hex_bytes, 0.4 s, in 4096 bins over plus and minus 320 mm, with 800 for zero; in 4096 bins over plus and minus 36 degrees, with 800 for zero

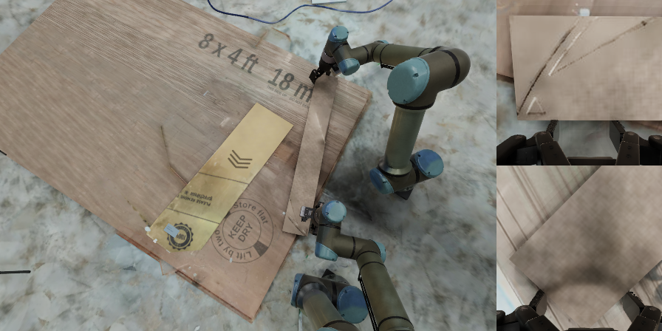R 380 1208 828, 0 100 -1, -86 -1 -50, 87. L 292 1199 95, 0 100 0, 25 0 97, 61. Camera 1212, 0 96 28, 100 0 0

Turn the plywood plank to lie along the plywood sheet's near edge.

86D7D37FF8078058960088727B48007FE7FB8944BF
